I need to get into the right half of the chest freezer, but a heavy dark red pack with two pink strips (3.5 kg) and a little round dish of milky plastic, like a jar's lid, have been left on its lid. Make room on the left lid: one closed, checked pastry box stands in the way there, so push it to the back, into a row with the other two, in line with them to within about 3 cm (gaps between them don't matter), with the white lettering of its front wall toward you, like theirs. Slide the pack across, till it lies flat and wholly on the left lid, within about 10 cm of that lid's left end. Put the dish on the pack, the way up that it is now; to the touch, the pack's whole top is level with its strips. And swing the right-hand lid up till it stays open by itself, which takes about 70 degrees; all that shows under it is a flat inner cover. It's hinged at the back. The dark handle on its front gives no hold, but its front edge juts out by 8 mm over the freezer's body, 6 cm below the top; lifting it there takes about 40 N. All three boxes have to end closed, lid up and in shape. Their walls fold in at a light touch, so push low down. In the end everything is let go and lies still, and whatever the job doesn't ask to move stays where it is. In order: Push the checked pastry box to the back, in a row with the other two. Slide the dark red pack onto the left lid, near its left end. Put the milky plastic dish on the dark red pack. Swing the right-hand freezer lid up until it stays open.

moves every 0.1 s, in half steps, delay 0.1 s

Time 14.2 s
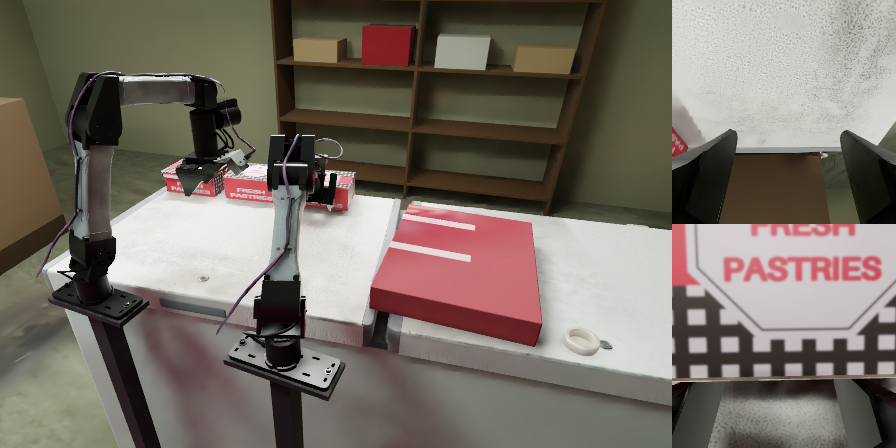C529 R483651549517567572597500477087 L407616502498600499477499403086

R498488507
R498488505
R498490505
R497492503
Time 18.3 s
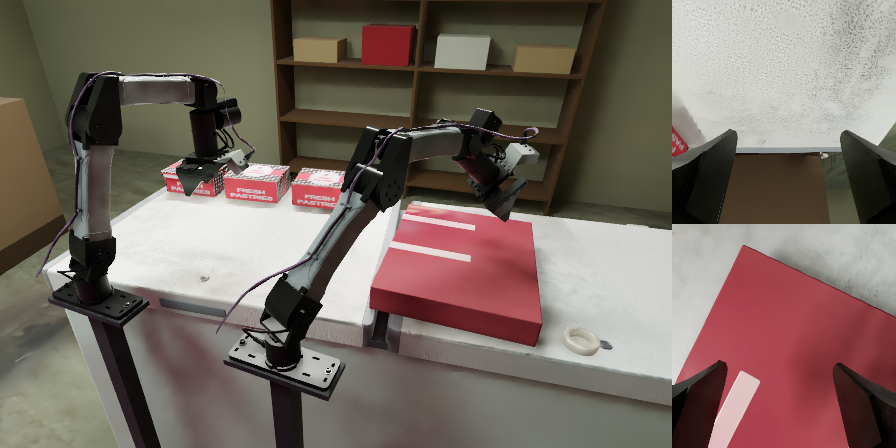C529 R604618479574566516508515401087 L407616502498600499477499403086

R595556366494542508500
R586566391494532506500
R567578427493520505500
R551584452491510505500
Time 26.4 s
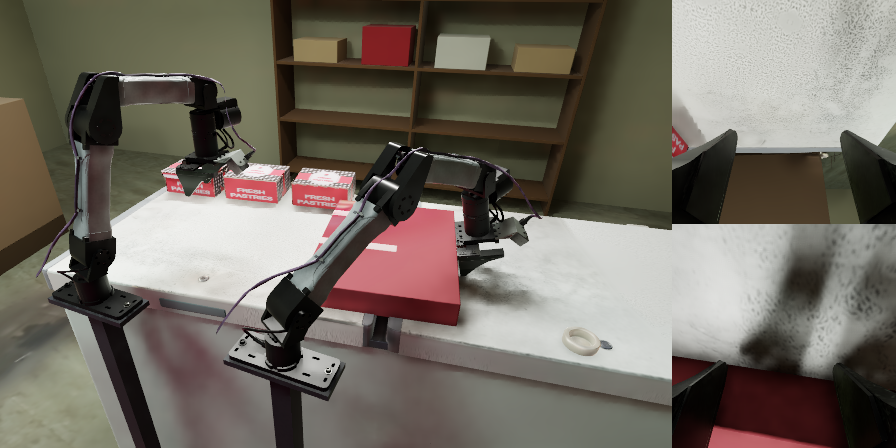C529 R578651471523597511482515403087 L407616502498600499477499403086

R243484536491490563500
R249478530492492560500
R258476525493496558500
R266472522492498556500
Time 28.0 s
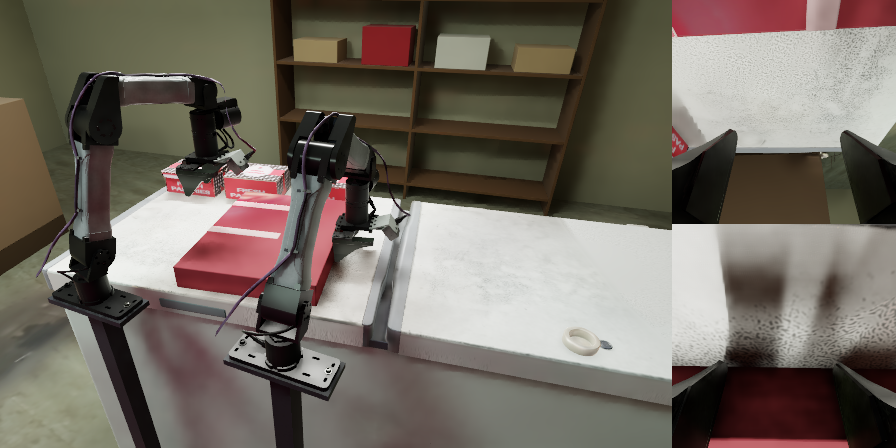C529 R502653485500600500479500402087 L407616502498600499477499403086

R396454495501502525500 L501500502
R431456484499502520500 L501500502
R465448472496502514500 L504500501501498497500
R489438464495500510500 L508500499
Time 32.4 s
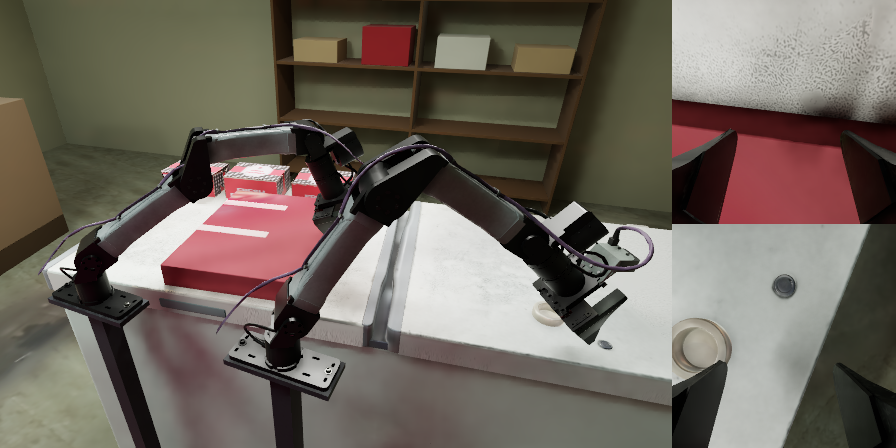C529 R615639402571570507510501400087 L497634482537592509485516403086

L496506499
L494504500
L496504499
L496504499
L496504499
L496504499
L496504499
L495504498
L496504499
R496500506 L499512504500500500500
R494502513500498500500 L505518507502498499500
R490502531500494500500 L508532510503496501500
R486504545500492500500 L514536516506496498500
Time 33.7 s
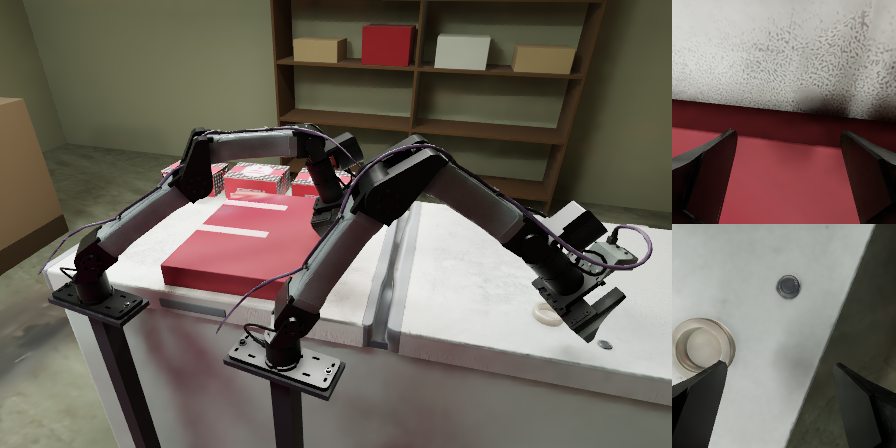C529 R615639404571570508511501401087 L495637482534594508484514402086

R482508564500488500500 L509548520508496504500
R478510576500484500500 L500556519507496508500
R479516571500486500500 L486548520508496512500
R482522562501488497500 L471534521507496514500
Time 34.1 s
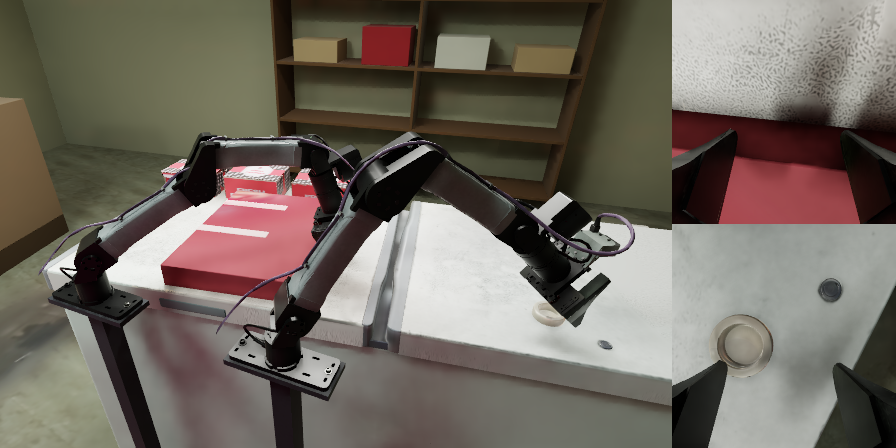C529 R613639415570570514519501402087 L495645482530595508484513402086

R491532541501492497500 L449522523508496523500
R499544528 L426518524507494531500
R507554513 L399518527508494540500
R511558507 L373522530507494550500
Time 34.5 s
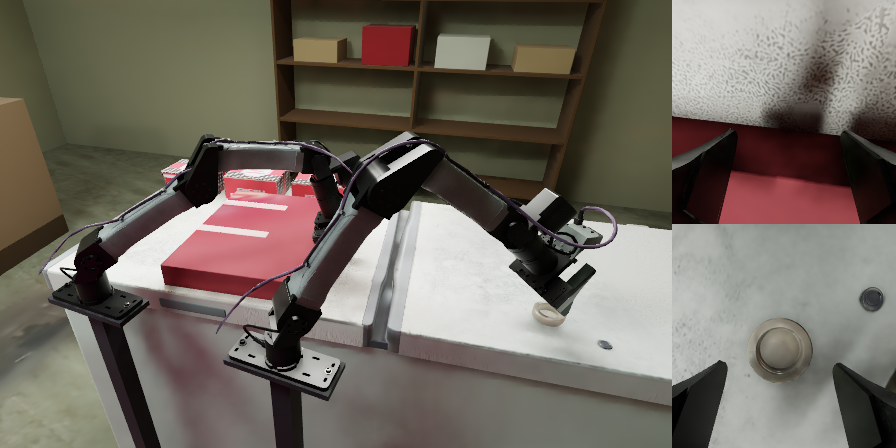C529 R612642424569570518525501403087 L495647482529595508484513402086

R513550502500502500500 L344522534506496557500
R515538501 L317520535505498566500
R515522501 L287516540501500574500
R517508500502502495500 L265514543498502579500
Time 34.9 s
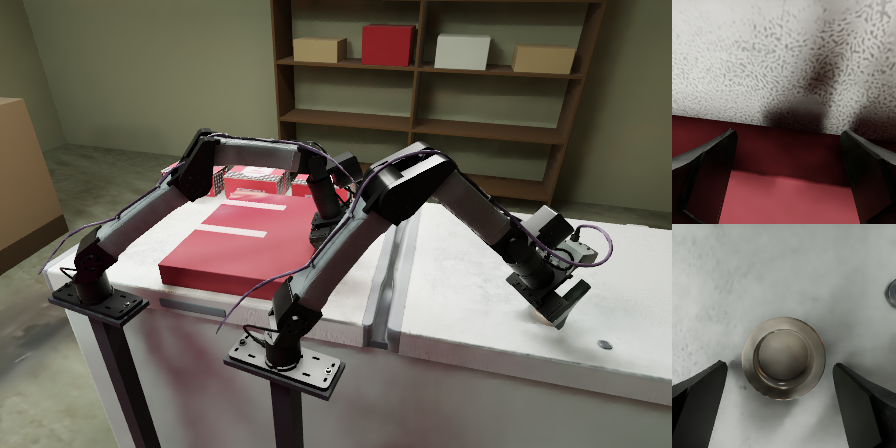C529 R612651424567572518525501403087 L492647482529595509483514403086

R515500499502502493500 L252510548496500578500
R511500500 L246506550495498576500
R508500499 L249504551496498572500
R508500497 L255502551494496568500
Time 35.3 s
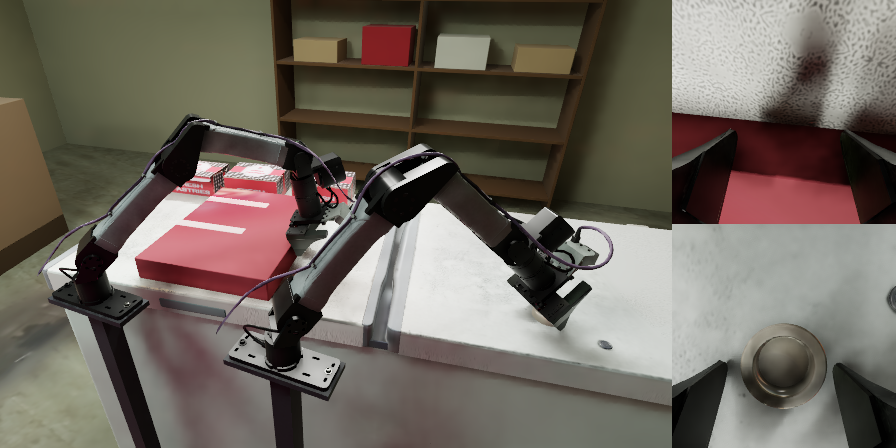C529 R614651424568571518525501403087 L475647485517598508478511403086

R506502498 L264500546494496561500
R506502498 L271498541494496555500
R504502499 L275496536493496551500
R501504497 L278494532491494548500
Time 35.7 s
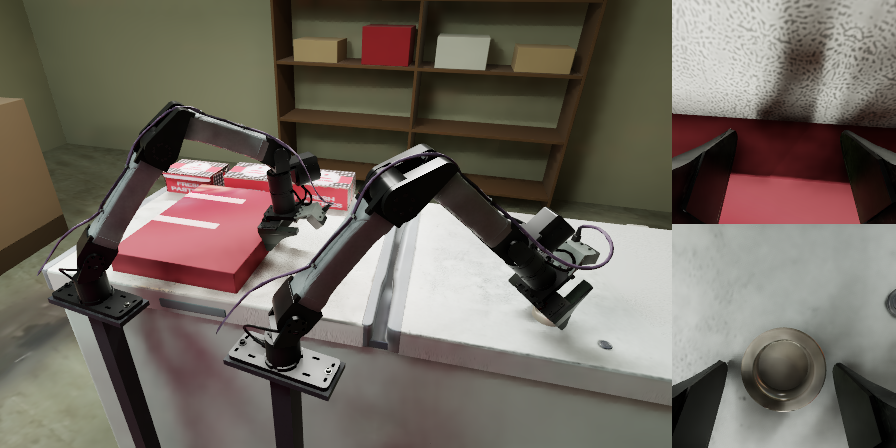C529 R614651425569570518525501403087 L455648491507600505476507403086

R499506496501502502460 L289484533494494543500
R496508495499502503460 L299474531496494537500
R496508495499502503474 L318468527499494532500
R496506495499502503483 L336466522500494530500
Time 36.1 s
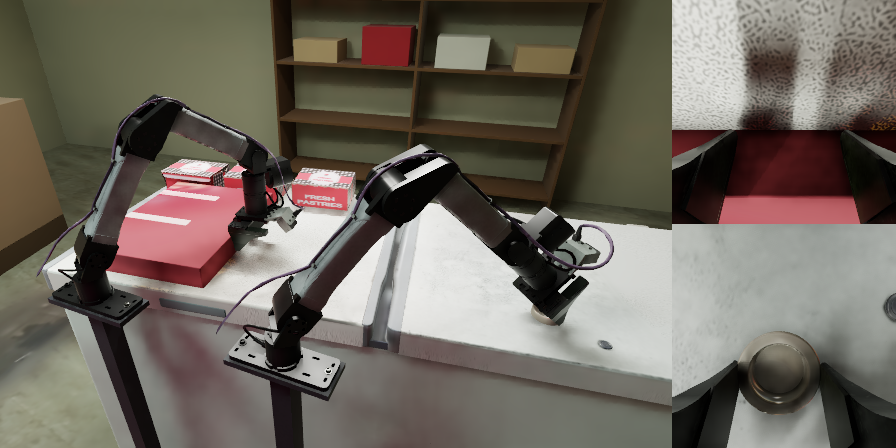C529 R615651425570569519525501403063 L435651495499600500476500403086

R494506496499500503483 L367464515503494527500
R495508498499500503483 L393466510502494525500
R488500496 L432464505504496518500
R483492493 L463462503504496511500
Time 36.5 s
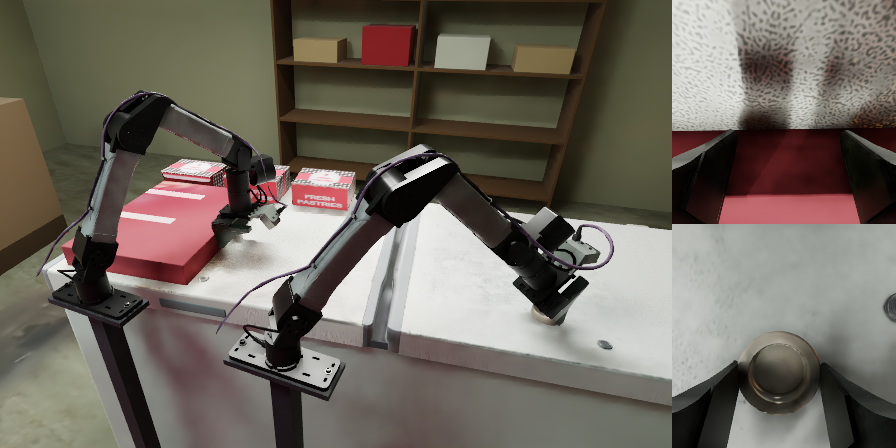C529 R615651425570569519525501403063 L425651497498600498478498403086

R467476491499500504490 L489448500504498505500
R452458485498500507490 L516432497504498501500
R432430482499500509490 L530416496504500499500
R424402478498500507490 L539410497507500495500
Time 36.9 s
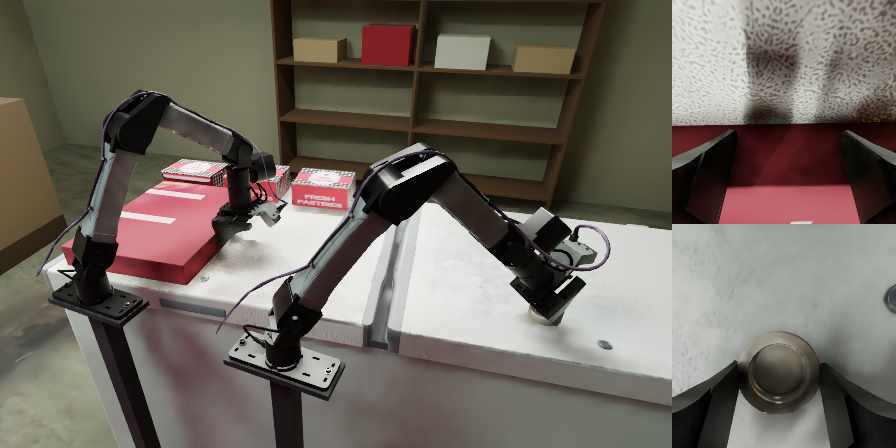C529 R612651424569570518525501403063 L426648497498600498478498402086

R434382481 L533422492506500498500
R448374485502500495490 L521436493504500501500
R460398489502500493490 L504452494
R464428489 L496468495
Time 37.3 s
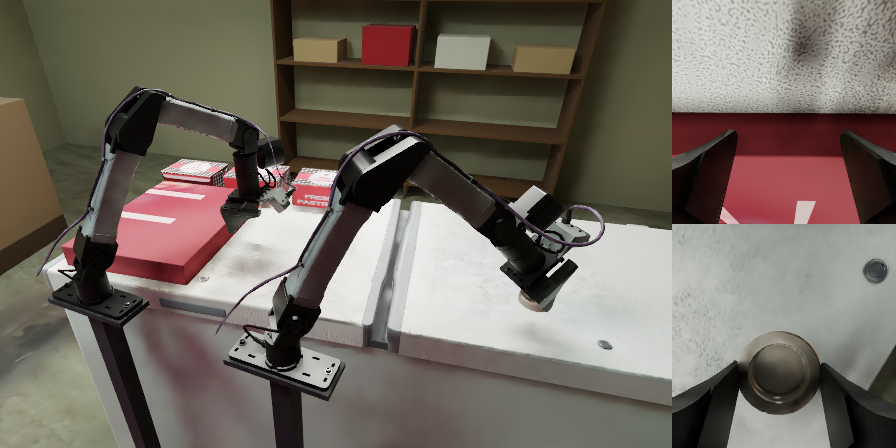C529 R604638422568571518525501403063 L433639498502600501477501403086

R471454491 L492476494
R476464494 L495478498
R481464494 L496478499
R483462495 L497478499
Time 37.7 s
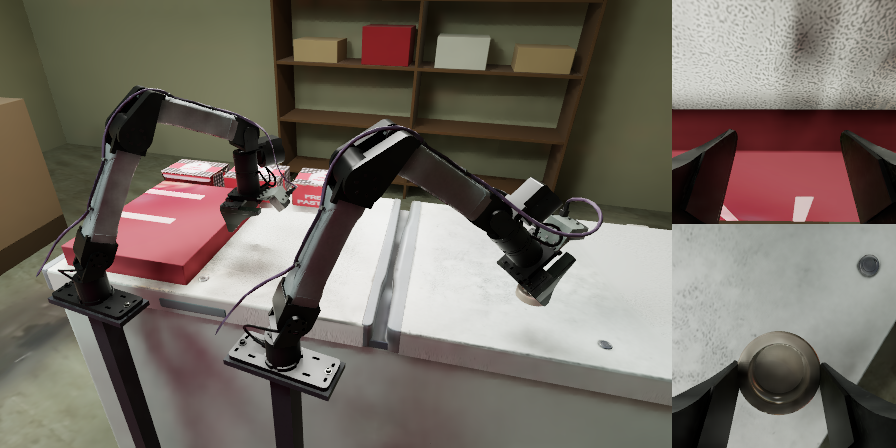C529 R602636421568571518525501403063 L433638497501600500477500403086

R485460495 L500480500
R485458495 L500482500
R490460497 L499486503
R496468499 L499488503
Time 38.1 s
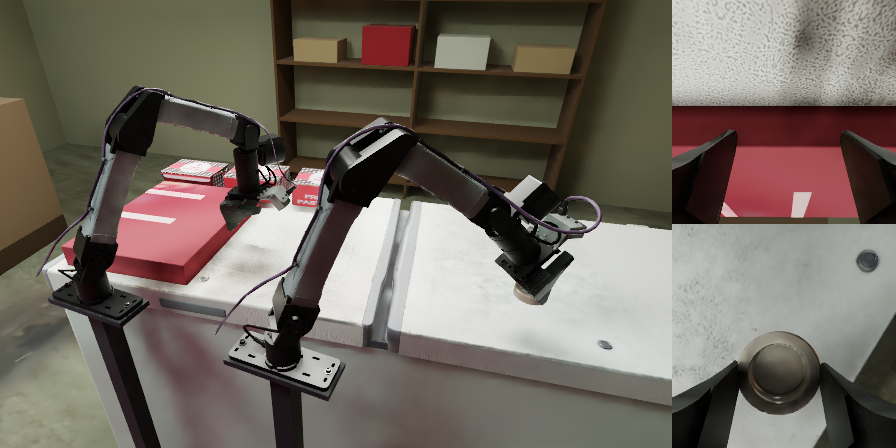C529 R601633421568571518525501403063 L433637497500600500477500403086

R497488499 L501490502
L501490504
R499506498 L501490502
R500504500 L503490501
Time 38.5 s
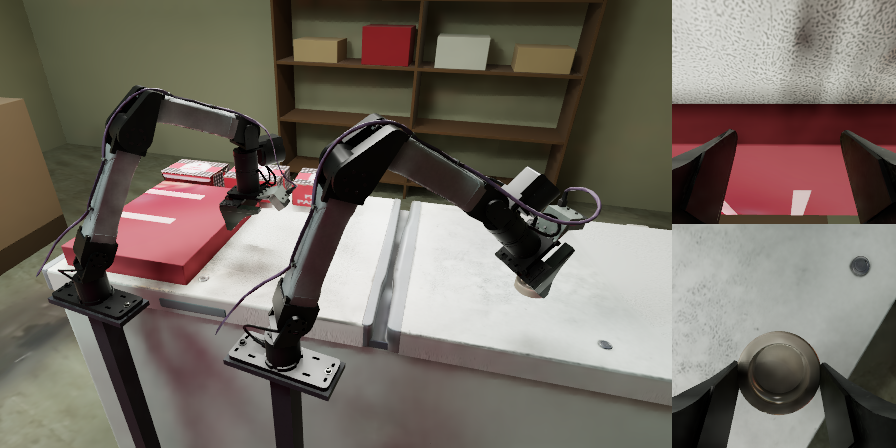C529 R600630421569570518525501403064 L432637497499600501477500403086

L503492501
L501496502
hold
hold
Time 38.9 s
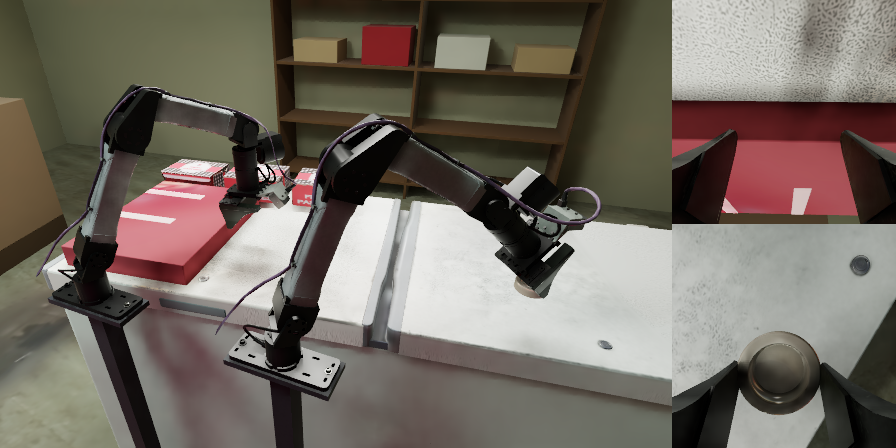C529 R600630421569570518525501403064 L433636497500600502477501403086

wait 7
R497502516500496500490 L492490501
R490502531500492500490 L484480502498500501500
R476500570500484500490 L466456506497496499500
R461500605500476500490 L450434509497490499500
R439496645500466500490 L423416517502476493500
R425492665500460500490 L404408517504466488500
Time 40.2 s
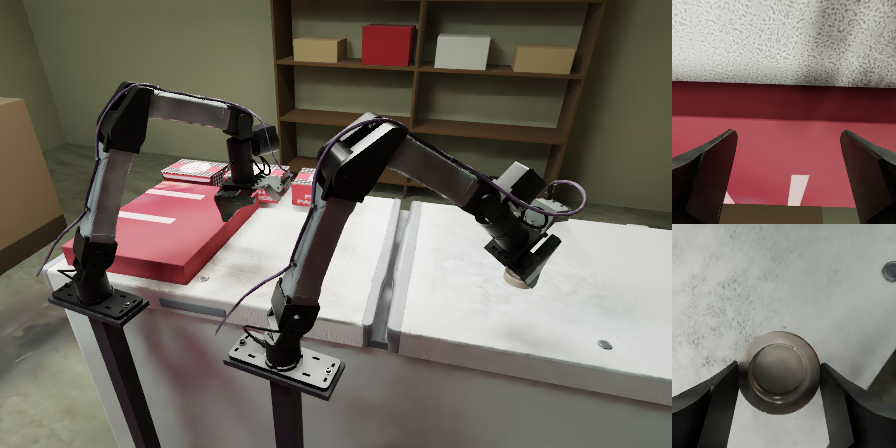C529 R596630432566571525534501406064 L428629498501600503482503402086

R408490671500456500490 L386414513505450483500
R399486670502456499490 L377426506501438478500
R389484659502456499490 L373446496498430477500
R382482652502458499490 L374458492496426476500
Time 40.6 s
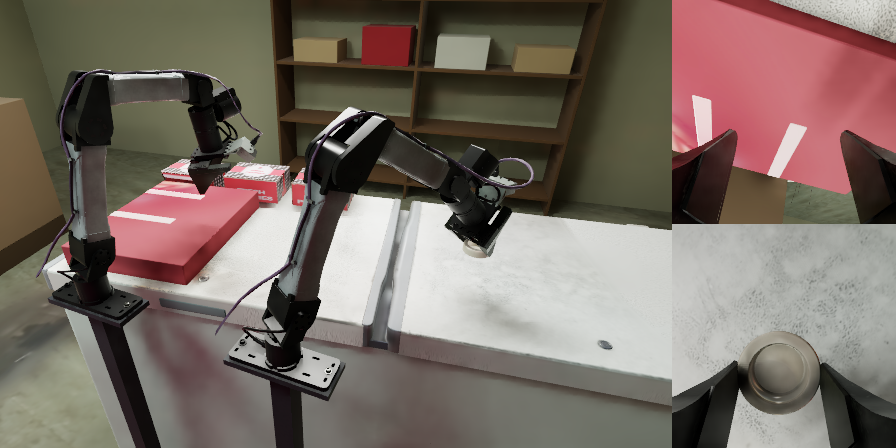C529 R580631461558571541557501418064 L410612504511598514509513401086

R371480644502458499490 L380460492495426474500
R362478638501456497490 L383458495496426470500
R355474628501456497490 L387456498497426469500
R350470621503458497490 L390452501501428466500
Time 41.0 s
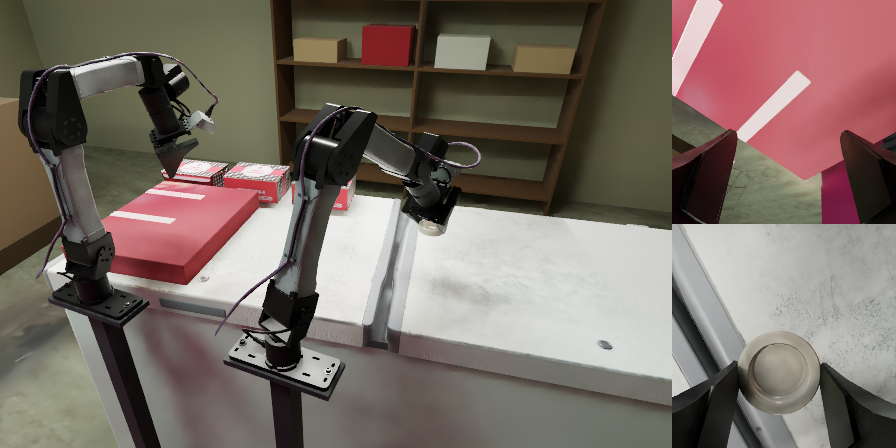C529 R557631485545572554576501435064 L387602504515596523550513414086

R344468611504458499490 L396444507505428466500
R338464605506458498490 L398436513509430465500
R332462594506458498490 L412442514510438469500
R326462583506458498490 L424450514509446471500
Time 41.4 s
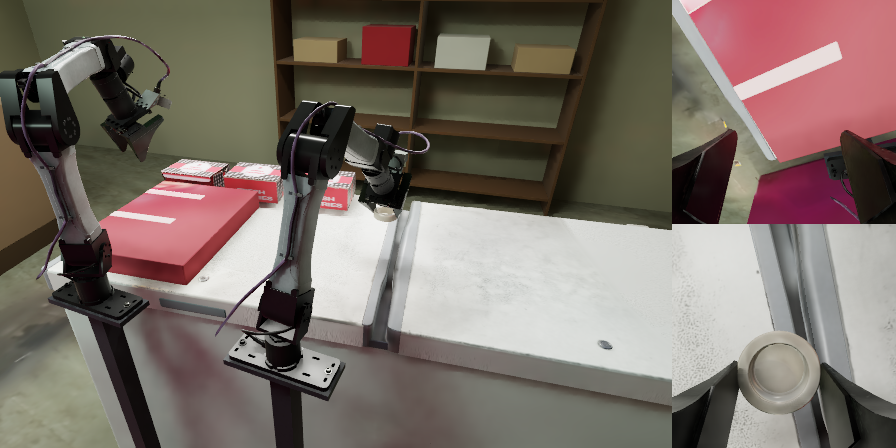C529 R529631503529572563590501457064 L366593504515593534582508443086

R321464570506458498490 L450470516505464477500
R317464559506458500490 L468484518501476480500
R312464546506458500490 L490504519497488484500
R311462536506458500490 L500518519493496487500
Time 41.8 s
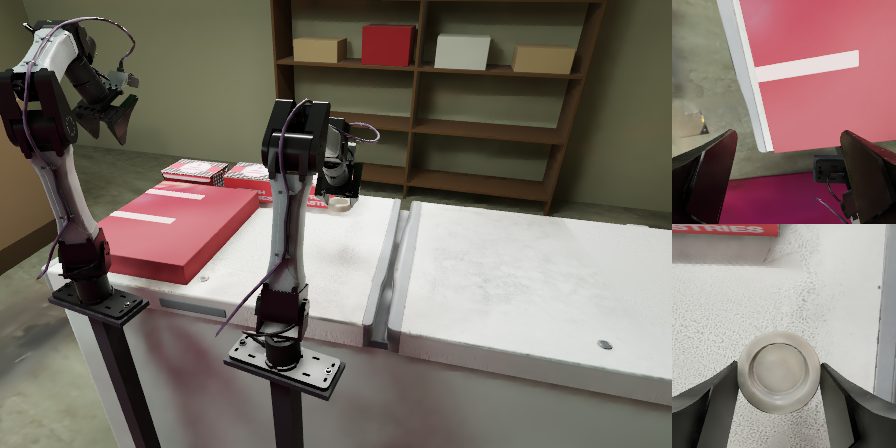C529 R498630513512572568598501482064 L357584504513589544592505462086

R308460522506458500490 L504520518494498489500
R307460512506458500490 L505518520497500491500
R308464498506458500490 L503518520497500491500
R312466491507458502490 L503518520497500491500
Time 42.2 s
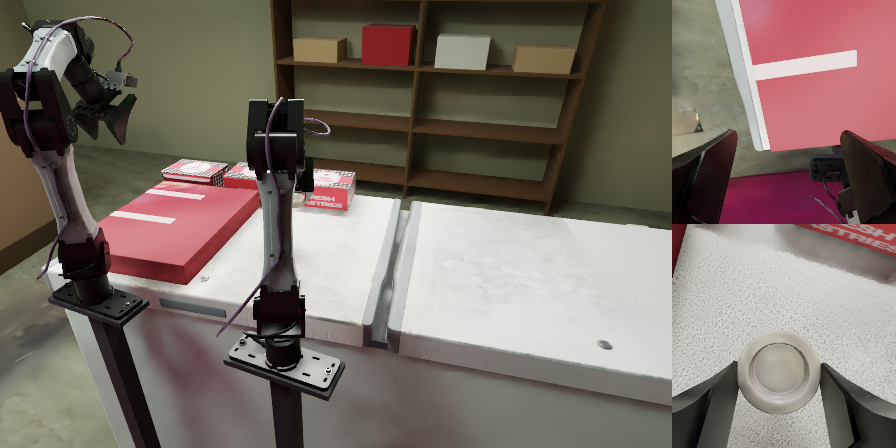C529 R464629514494572569600501508064 L357585503514589542593503463086

R322474489505462502490 L502516518497500492500
R332478494505466502490 L501508515
R345492506505470502490 L501500510
R354518514500474500490 L499496509
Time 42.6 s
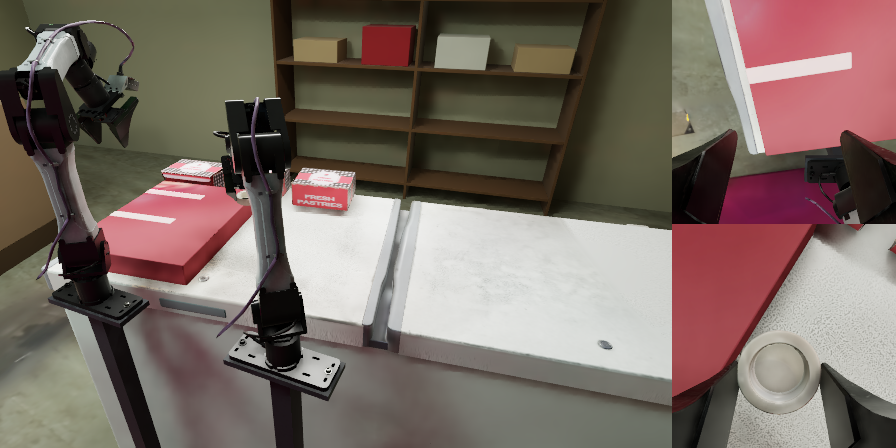C529 R434625511477570568595501531064 L357587505518590540593498463086

R369542519497478499490 L498496507
R378548522497480499490 L496498508
R402542522498484501490 L498498505
R419536523501488502490 L498498505
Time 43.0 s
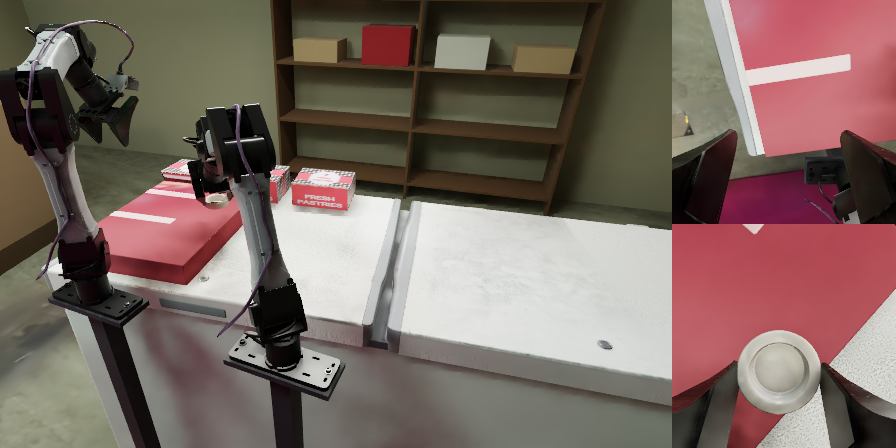C529 R413630512468570564590501544064 L357587505518590541593498463086

R447532519501492502490
R464530517
R476524517
R481514517
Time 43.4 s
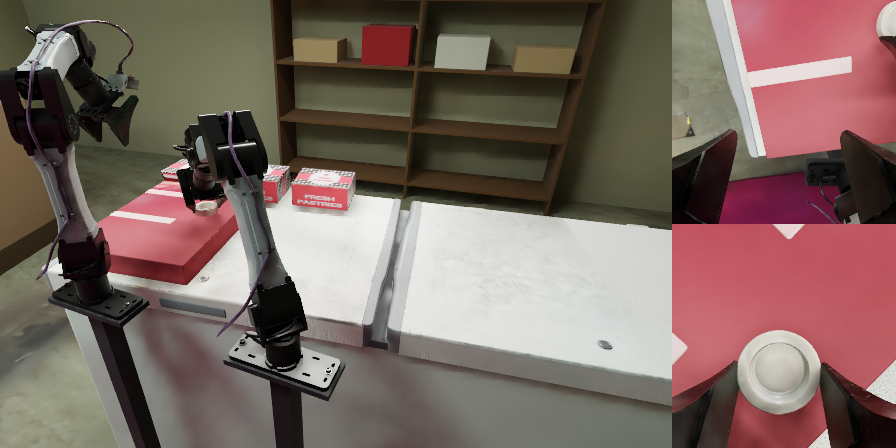C529 R407636513467572561588501548064 L357587506518589541593499463086

R481506517506498504490
R481504517505498502490
R482506515505498502525
R482506515505498502525
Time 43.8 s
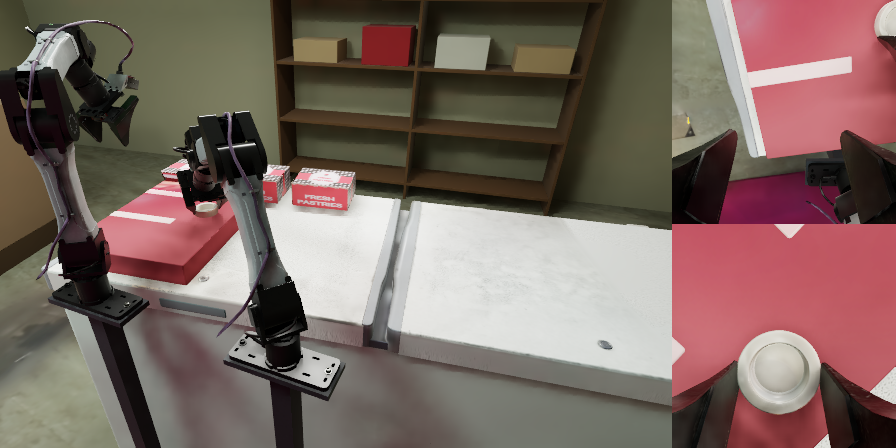C529 R406636513466572561588501548065 L357587506518589541593499463086

R482506515505498502520
R482506515
R485504512
R489498510
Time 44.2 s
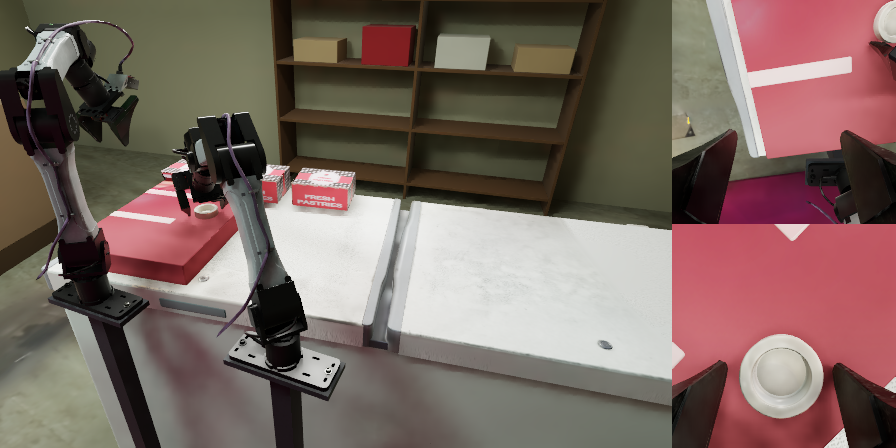C529 R405638514466572561588501548087 L357587506518589541593499463086

R494494508
R498494505
hold
hold
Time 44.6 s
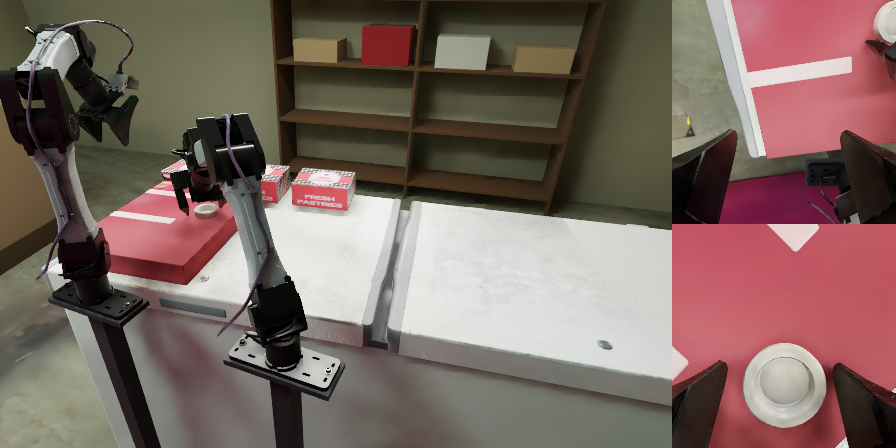C529 R404637515465570562588501548087 L357587506518589541593499463086

hold
R502494495
R507488489497500499500
R516472479497502499500
R527456467495502498500
R562446459490510497500
R596436453488516496500
R646446452483528495500
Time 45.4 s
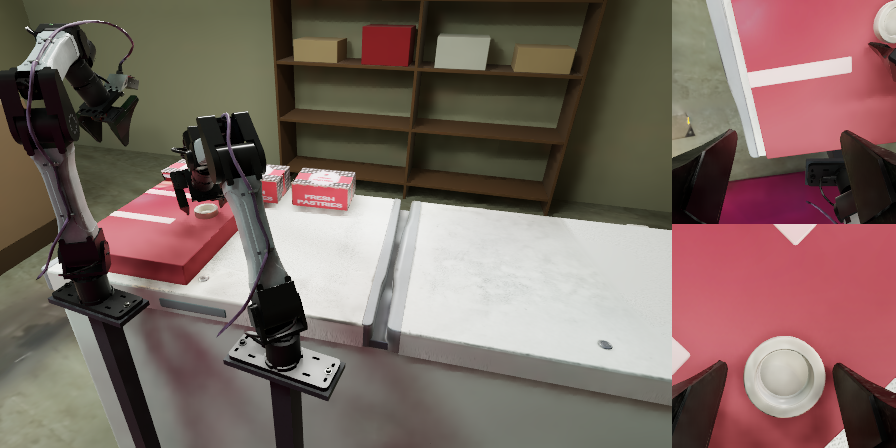C529 R406635513466571561588501548087 L357587506518589541593499463086

R689470458477540495500
R720504451468548494500
R731526439462554494500
R724534414459556498500
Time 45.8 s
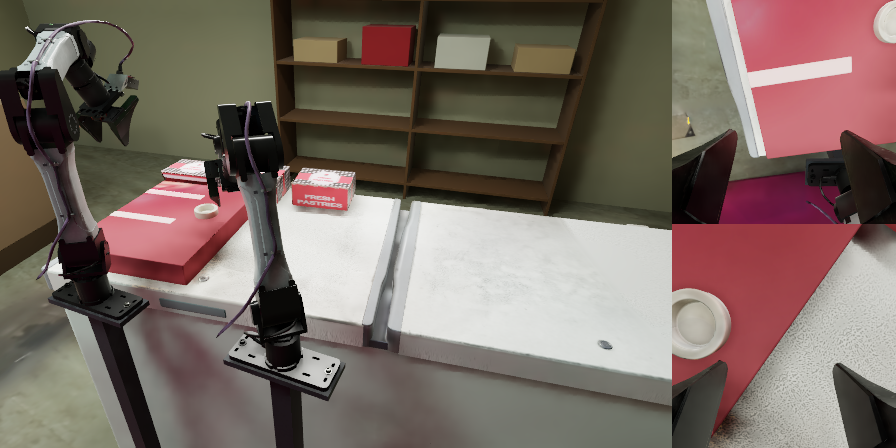C529 R433631512479576562595502530087 L357587506518589541593499463086

R714530398458556500500
R702522375458558502500
R693518361459558504500
R678518339458560508500
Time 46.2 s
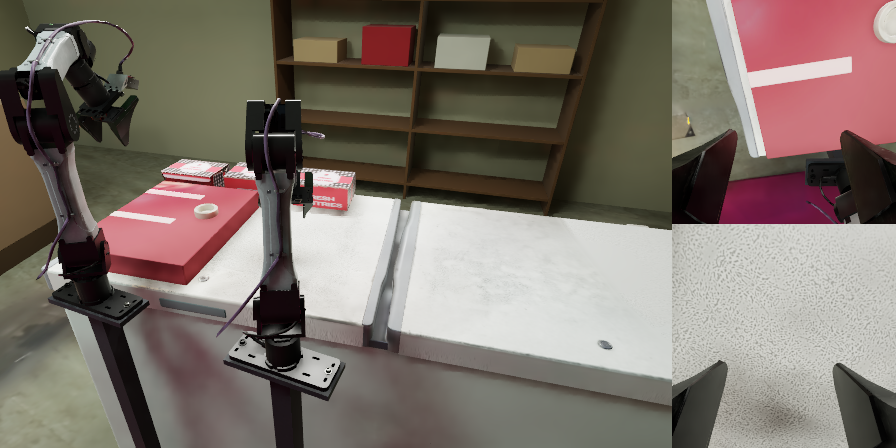C529 R469637503497586551600504499087 L357587506518589541593499463086

R670518327459562510500
R657518315460568514500
R649514309463570515500
R638512302466574518500
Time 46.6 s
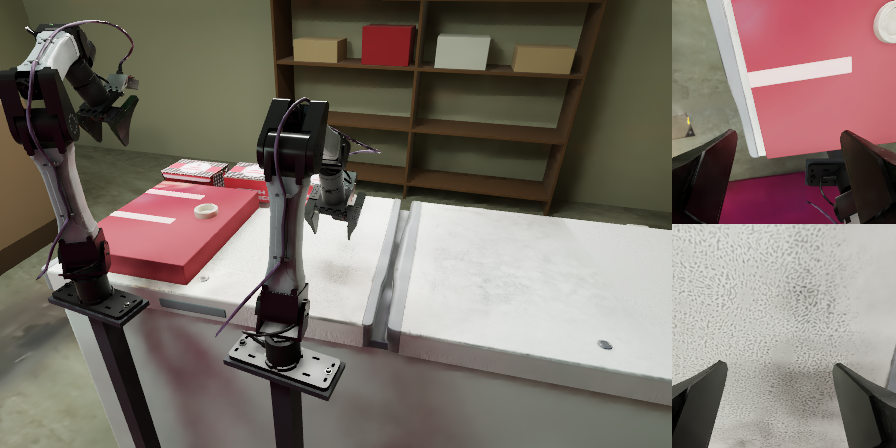C529 R500640483510593536593504465087 L357587506518589541593499463086

R629508301469576520500
R606506292472580523500
R585504287475582524500
R555502279476582528500
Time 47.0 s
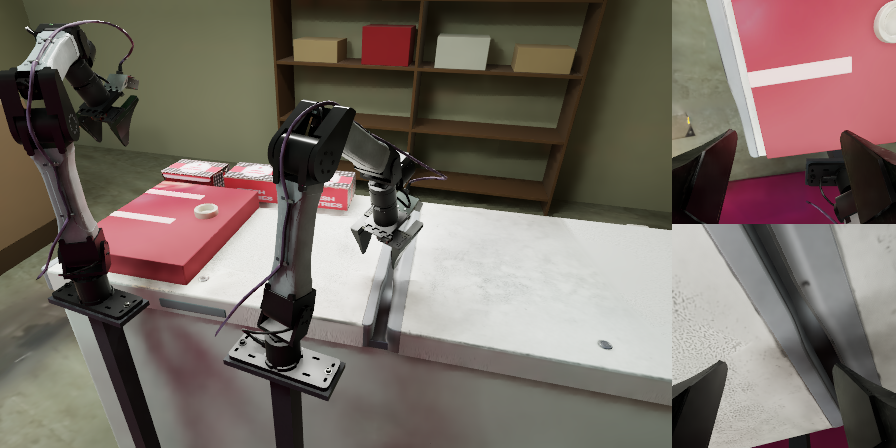C529 R529642457516596521570504428087 L357587506518589541593499463086

R533500278479584531500
R502498280482584532500
R478498285485584535500
R454502300489580534500
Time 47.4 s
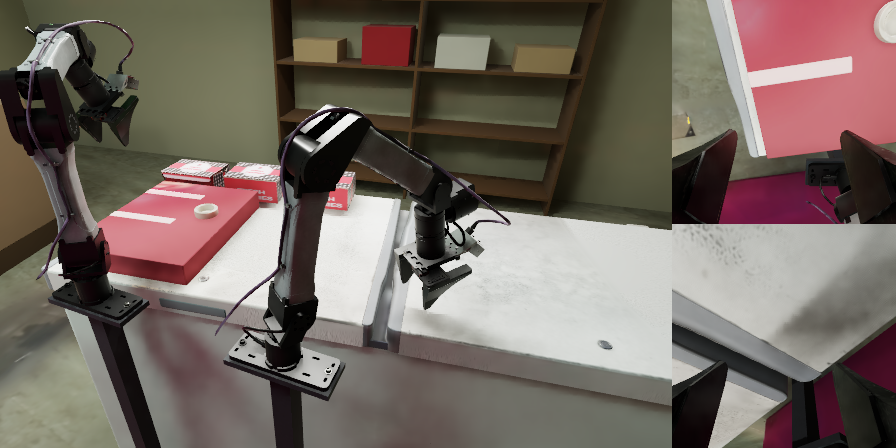C529 R544644424515599508529503404087 L357587506518589541593499463086

R441506317492578532500
R434532356495564527500
R436552387497552522500
R446588432500534517500
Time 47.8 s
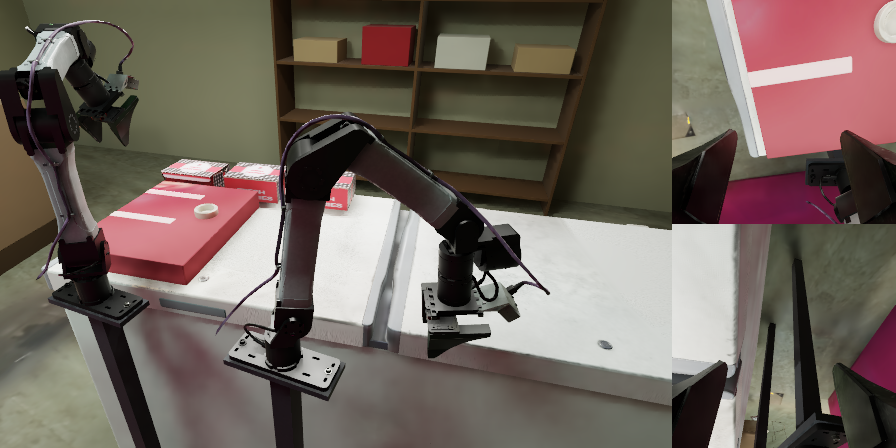C529 R544647396507600501488502401087 L357587506518589541593499463086

R461618463501522510500
R468644488503512509500
R470652500505508509500
R477642506510506505500
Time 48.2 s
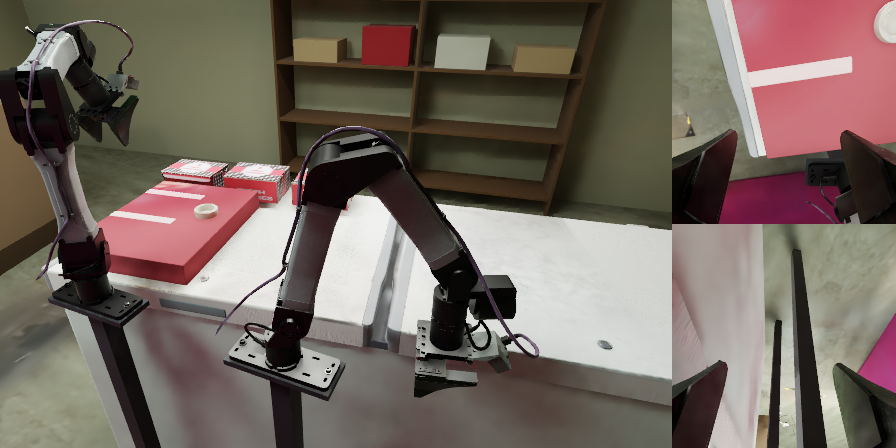C529 R540666389502600500479501402087 L357587506518589541593499463086

R479634512514506504500
R476618517518506504500
R470608523520506508500
R467582527519506510500
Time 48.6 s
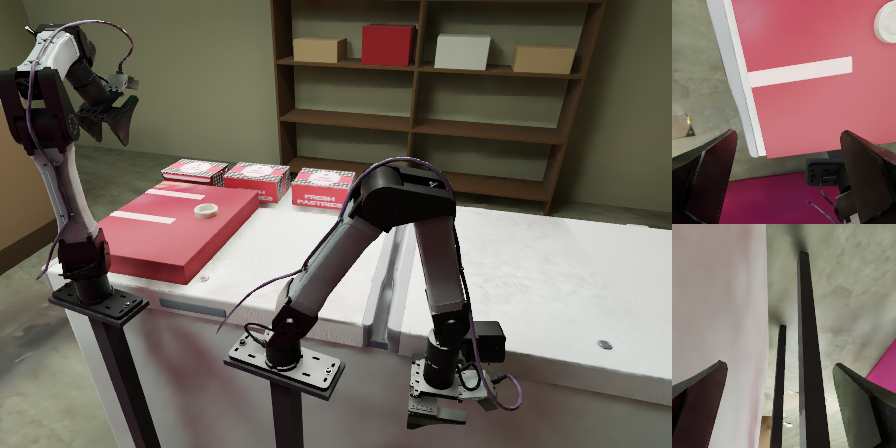C529 R540688391501600505478505403087 L357587506518589541593499463086

R466564529517506511500
R473534533512506511500
R479514537510506509500
R481498541506506511500
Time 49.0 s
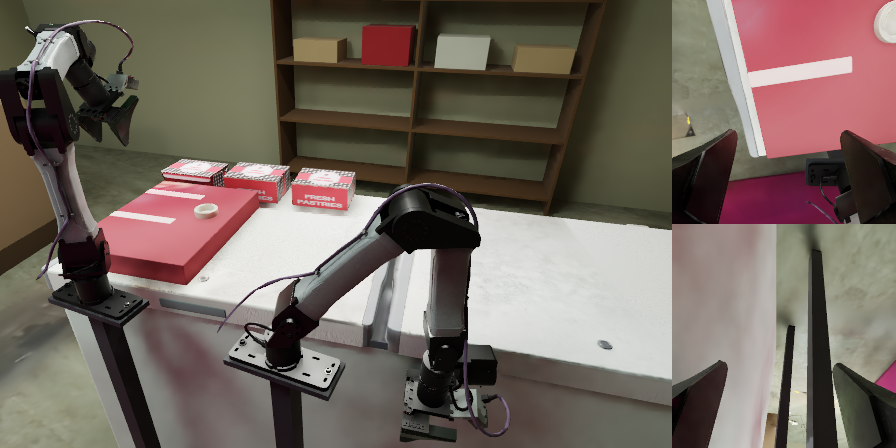C529 R538699393499600510477509403087 L357587506518589541593499463086

R472492542507506513500
R465488534506506517500
R463482532506502517500
R465472532508500516500
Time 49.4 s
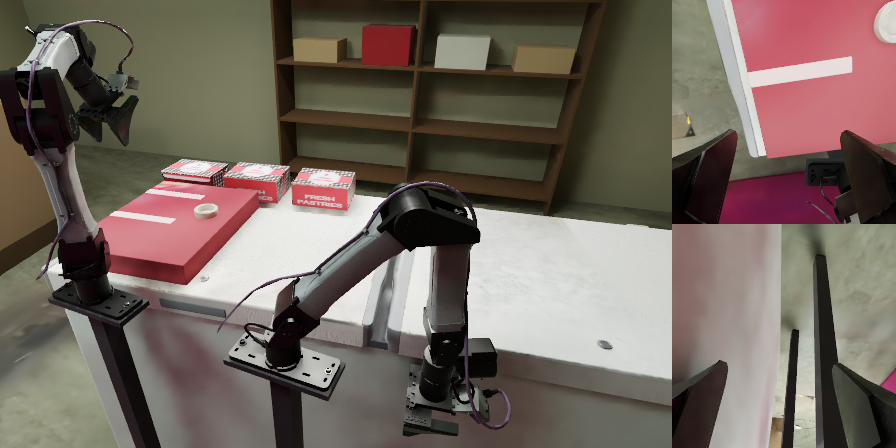C529 R540699396501600509475509403086 L357587506518589541593499463086

R465462532507500514500
R468454535511500513500
R471444538513500512500
R480436545522498507500
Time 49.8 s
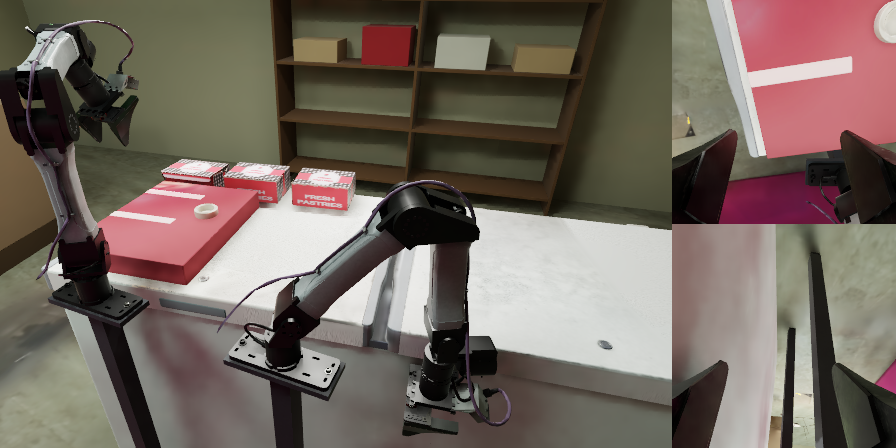C529 R540698396499600506475506403086 L357587506518589541593499463086

R492432550527498503500
R506432559535496496500
R519432565541496490500
R534428571545494484500
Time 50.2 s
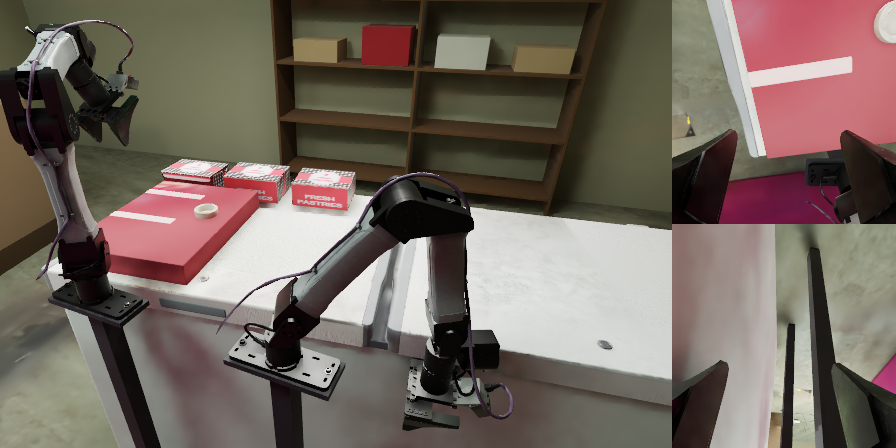C529 R540694396498600507475506403085 L357587506518589541593499463086

R545426578550494480500
R547428579551492477500
R553426583553492475500
R555424582553492475500
